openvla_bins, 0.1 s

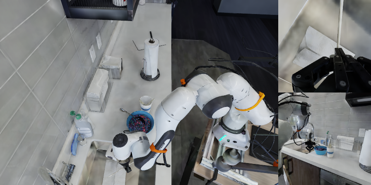R -83 445 1003, 1 67 74, 50 64 -58, 4. Camera 1157, 0 -65 -76

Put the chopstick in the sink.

128 132 133 128 128 128 0
